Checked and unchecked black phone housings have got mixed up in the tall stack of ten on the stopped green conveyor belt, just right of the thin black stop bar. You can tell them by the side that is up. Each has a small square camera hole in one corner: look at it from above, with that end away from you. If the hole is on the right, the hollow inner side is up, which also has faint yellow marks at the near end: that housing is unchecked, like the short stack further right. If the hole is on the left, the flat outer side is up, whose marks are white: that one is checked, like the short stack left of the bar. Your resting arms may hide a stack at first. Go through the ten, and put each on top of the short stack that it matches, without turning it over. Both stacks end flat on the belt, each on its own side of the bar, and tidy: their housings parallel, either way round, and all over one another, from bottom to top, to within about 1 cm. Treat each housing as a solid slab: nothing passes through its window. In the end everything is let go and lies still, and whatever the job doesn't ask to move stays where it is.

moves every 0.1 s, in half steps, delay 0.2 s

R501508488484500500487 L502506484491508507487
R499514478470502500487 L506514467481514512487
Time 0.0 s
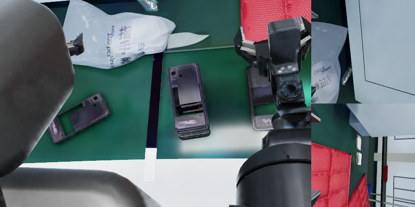C564 R518679368495524597600498506106e518647230 L406680376521555581597499476107e382650251

R501506476468502498490e544492499 L508508467480518515490
R501508474468500498500e554492510 L510508467480518516500e446488535
R499506476467498496500 L506506469482518516500e446486539
R498504480468500498500 L504508467480518516500
R500500484470502500500 L508508465480518515500
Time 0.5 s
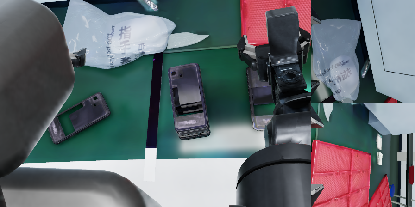C564 R518685361496551586600499505093e524646231 L407685367523571567593504464094e374648257

R504502483470502500500e516504548 L512506466480520515500
R502502484470502500500e515504557 L510508467480520516500
R508502485469502496500 L508508469480518516500
R502502486470502498500 L508510467480518515500
R498502486470502500500 L492510469478516519500e419432594
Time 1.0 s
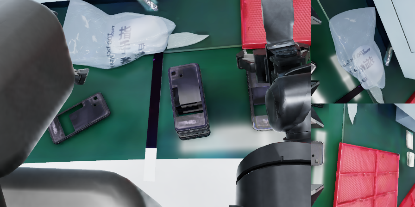C564 R518689353497577564600500504093e527647242 L410688356522586547585507447094e365644268

R500504486468502500500 L494510464474518521500e433430599
R510506487468502498500 L491512461473520523500e451430598
R519512476459504497500e587458574 L489512461473522523500e469434592
R519512470453504497500e568458581 L490512469476520521500
R521512469453504497500e553460576 L495512476482516518500
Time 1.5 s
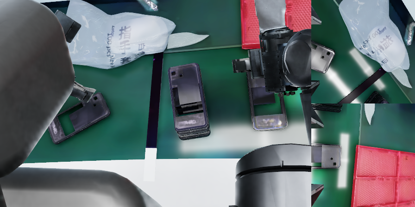C564 R515692348498590543600501504093e531645257 L412692346516595525574505433094e353633285

R521510473457504497500e548460567 L499510478486514514500
R518508482467502496500e544462551 L498508482487512512500
R514506496485500496500 L497504492493506507500
R505504495492500497500 L497502494495504507500
R501504492488500497500e530476517 L501504490493506507500e499476526
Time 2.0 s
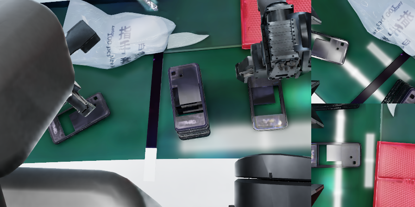C564 R517694341499599514600501502093e543637270 L412695339506599509565503424094e353624299

R503506492488500497500e535468522 L503506490493506505500e501472528
R511504493489500495500 L497504490495506507500
R505504491488500499500 L497504488493506507500
R501504494490500499500e521476522 L501504490493506505500
Re520478514 Le498480518
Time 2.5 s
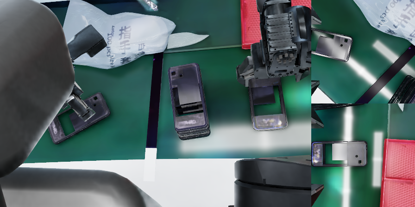C564 R517696339500600503600500501093e548633274 L412696336501600502561501421094e354620304

R508498501 Le493480513
L496496502
hold
hold
hold
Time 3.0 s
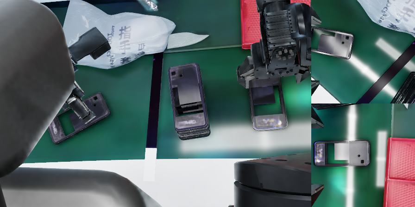C564 R517696338500600500600500501093e550630276 L412696335500600500559500420094e355618307

L514500502502492500500
L529500503500486500500
L549502502498478500500
L563502505500470500500e527496523
L569502502500468500500e529498521
L563500505500470502500
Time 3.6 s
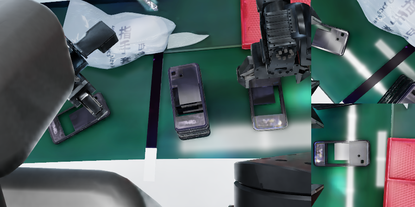C564 R517696338500600500600500501093e550630276 L420696335500600500570500429094e359619309

L567502502500470500500
L568504500500470500500
L570504496498470500500
L570502498498468498500
L570500500498468498500e538504512
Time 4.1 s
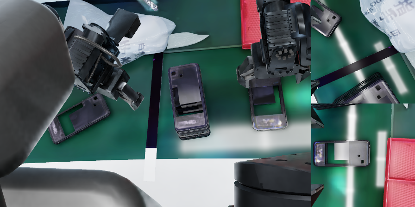C564 R517696338500600500600500501093e550630276 L437696337499600501588501452094e367621311

L568500498498468498500e538500516
L567500502502470500500
L568502500500470500500
L570508498498470500500
L564510500498472500500e552502510
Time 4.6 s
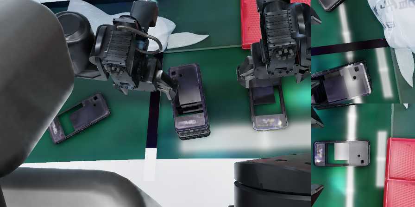C564 R517696338500600500600500501093e550630276 L455696338500600501598500481094e377624313

L542508497498484500500e530488517
L529510503502488502500
L529516503500486500500
L530518494498488498500
L524516497500490500500e522488512
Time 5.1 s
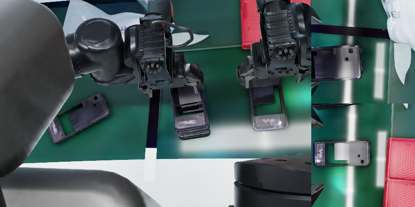C564 R517696338500600500600500501093e550630276 L467698338500600500600500501094e387625314

L518510498500494500500e516482518
L508508503
L506512501500498500500
L506514499
L506516497500498500500e509490509
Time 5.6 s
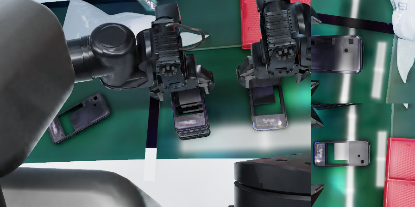C564 R517696338500600500600500501093e550630276 L471701338500600500600500508094e392624315

L506516497e511488511
L502508502
hold
hold
hold
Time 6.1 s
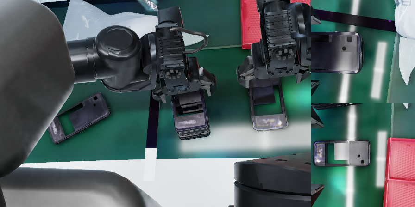C564 R517696338500600500600500501093e550630276 L472705338500600500600500509094e393623316

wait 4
R496500500 L500500500500498500466
R494500501 L500500500500498500466
R490500501e515484508 L500500498500500500476
R488500501e519478510 L500500498500500500488
R494498501 L500494500500500500488e499484512
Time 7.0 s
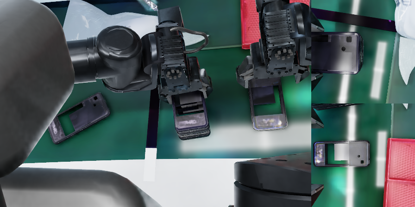C564 R516696338500600500600500501093e550630276 L472705338500600500600500509073e393623316

R488498499 L500486500500500500488e498480516
R484500500500498500500 L474480505502512502490
R480500500e512480515 L452480502500520502490
R478500501e516476518 L434488504500526502490
R486498502500496498500 L428494503500532500490
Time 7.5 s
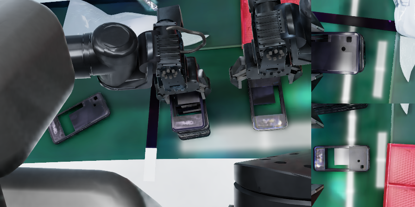C564 R513696338499600500600501501093e552627278 L470702337500600500600500504073e391620319

R478500501 L424500505502532500490
R474500501 L424500505502532502490
R470500500500498500500e500490516 L426498501500532502490
R468500500e502484520 L426498503502532500490
R472498501502496498500 L424498505502532500490
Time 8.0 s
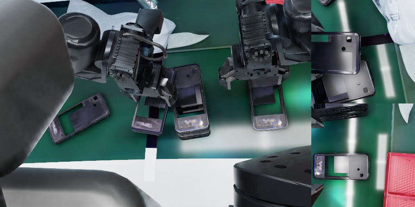C564 R507696338499600500600501502093e553625281 L452701336500600499597500474073e377613321

R470498502 L424498503500532502490
R462500501500496500500 L426498503502532502490
R460500499e490492521 L426500501502532502490
R458500499e493488525 L425502499500532502490
R464498502502496498500 L428502501500532500490
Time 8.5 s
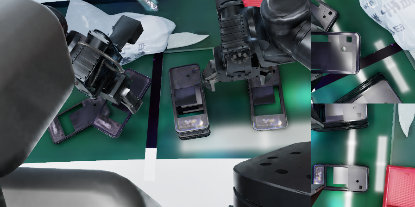C564 R499696338500600500600500504093e551624284 L433701336500600500584500446073e366606321

R458500503 L428504501500532500490e462490484
R452500502500496500500 L428508501500532502490e461494480
R452504500e481494526 L433516498500530500490
R450504500500496502500e481490528 L435520496500530500490
R454506501500494500500 L437532493500526500490
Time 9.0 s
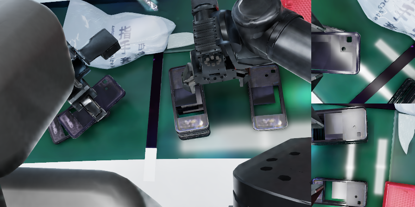C564 R488696338500600500600500506093e546624289 L415703336500600500563500422073e357603318

R452510502 L447536496500522500490
R468510502 L465526494498514502490
R472514501500498500500e486492520 L481524496498506502490
R472520501e484490522 L490526501500504500490
R474518501502496498500 L490526497500504500490
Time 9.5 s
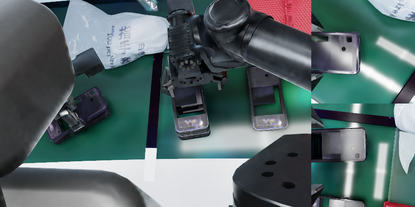C564 R478699338499600500600501508093e541625294 L403710335500600500547500412073e352602315

R486510502 L494516497
R492512501 L498508498
R494516501 L502506500
R494518499e493492511 L500506500
R494518497e495492513 L500506500
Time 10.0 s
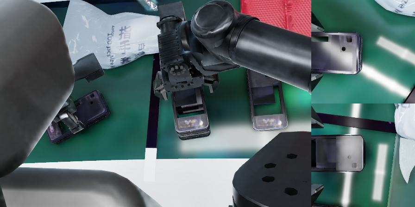C564 R473702339500600500600500510093e538624297 L401714335499600500545500411073e352603315

R498514502 L500506500
R496512502 L500506500
R494514501 L500506500
R496508500
R498504498
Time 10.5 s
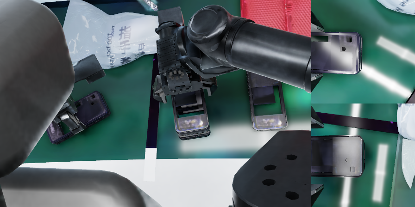C564 R472706339500600500600500510093e537623298 L401716335499600500545500411073e353603315

hold
hold
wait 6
R502500500500500500486 L500502500500500500522
R504500500500500500486 L500502500500500500522
R504500500500500500470 L502486500500500500517
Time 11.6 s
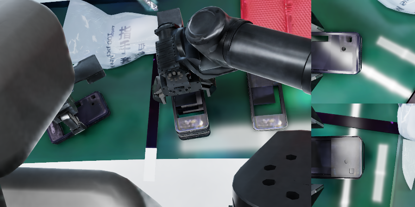C564 R472707339500600500600500510091e536623298 L401716335500600500545500411075e353603315

R504500500500500500478 L504472502500498500500
R502492500500498500486 L523456505502488500500
R502484500500498500488 L539450507502480500500
R506482503500500500488 L556460510502476498500
R513482507500502500488 L561470509502472498500
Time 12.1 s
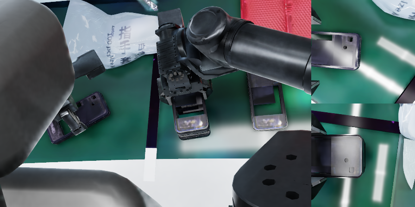C564 R472706338500600500599500510072e537623298 L404710335499600500550500414094e353603315

R523486507e523480505 L565482506500470500500
R529488507e529476503 L567488506500470500500
R541492507502502498490 L569494504500470498500e532534500
R543494507 L567496504500468500500e532536498
R549496504502502500490 L570500500500466498500
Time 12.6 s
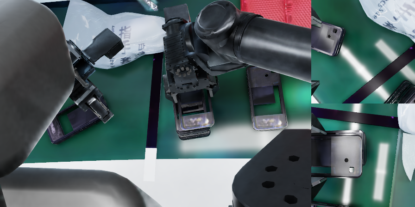C564 R477704338500600500600500510072e541620298 L420704336499600500571501430094e360606318

R553494508502504500490 L571502502500468498500
R559496507 L566502500500468500500
R563496507500504500490 L569500502500468500500
R569496508 L568500500498468498500
R574496509502504500490 L569500502500468500500
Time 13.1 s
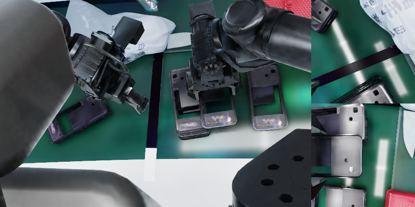C564 R490704338500600499600500507072e548617295 L438703337499600500589501455094e369614318

R576502509502506500490 L568502500500468500500
R576508509 L572500497498470498500
R571522508500504500490 L568500500498470500500
R559528507500506498490 L563500501500470500500
R539520503 L542502497500482498500
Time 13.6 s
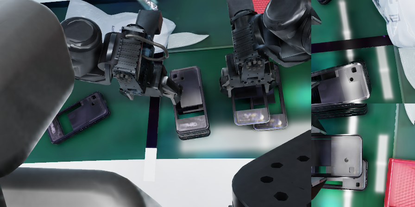C564 R507706339499600500600501505072e556613291 L456703338499600500599501483094e380620317

R520522498 L534504498500486498500
R514524500 L532506502500482500500
R510522499 L532506498498486500500
R506518499 L524506499498488500500e525494507
R504514498 L516502502500490500500e517488510
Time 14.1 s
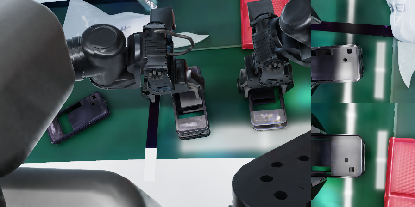C564 R515712341500600500600500502072e557613290 L467704338500600500600500501094e388624315

R502510498 L511504505
R502510500 L508508503500496502500
R502510500 L508512501
R500510498 L508512499500496500500
R500508500 L508512499500496500500
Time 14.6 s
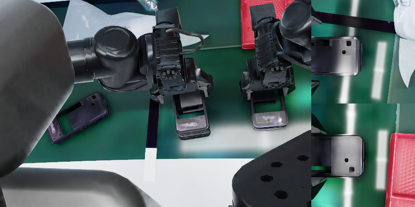C564 R516715340500600500600500502072e556614290 L471706338500600500600500508094e393624316

R500506500 L506508499e509492507
Re499508494 L502502500e503490510
L498498504
hold
hold
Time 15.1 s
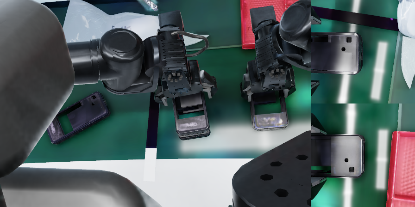C564 R516717340501600500600499503072e555615290 L472708338500600500600500510094e395623316

hold
R498498500500500502522 L500500500500498500466
R498498500500500502522 L500500500500498500466
R500490500502500500517 L500500500500500500475
R502482500502500500505 L498502500500500500488
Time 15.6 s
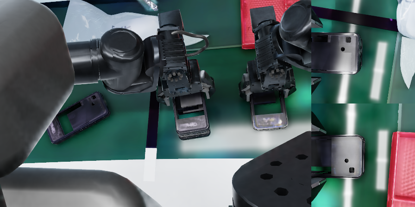C564 R516717340500600500600500502083e555615290 L472708338500600500599500510079e395623316

R502464502 L498494500500500500488
R502450502 L500484500500500500488
R505452505 L480480500500508500490e478478517
R505462505 L462480503500518500490e460470521
R508478503 L438488507502528502490
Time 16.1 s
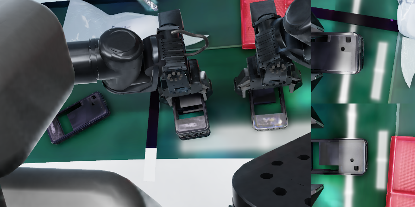C564 R516710339500600500600500502093e558613288 L472706337500600499600500509073e393622317

R510488501 L432494504502532500490
R506494501 L426498505502532500490
R502496502 L428500503502532500490
L428500503502532502490
L428498503500532502490
